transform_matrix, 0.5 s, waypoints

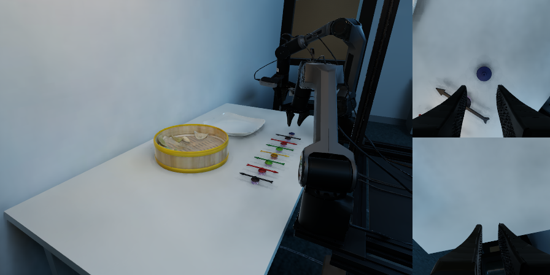R 270 -429 111, -1 -21 -98, 96 -27 4, 20. L 162 -227 66, 14 -21 -97, -84 -54 -1, 34. Camera -8 784 399, 46 -80 -38, -87 -50 0
right matrix: 0.270 0.963 -0.015 0.270 0.940 -0.267 -0.212 -0.429 -0.208 0.043 -0.977 0.111; gripper: 0.020
left matrix: 0.516 -0.845 0.142 0.162 -0.817 -0.535 -0.214 -0.227 0.257 -0.005 -0.966 0.066; gripper: 0.034

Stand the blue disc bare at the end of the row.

right matrix: 0.273 0.962 -0.013 0.270 0.940 -0.270 -0.208 -0.429 -0.204 0.044 -0.978 0.111; gripper: 0.021
left matrix: 0.524 -0.841 0.136 0.149 -0.813 -0.541 -0.215 -0.184 0.255 0.002 -0.967 0.076
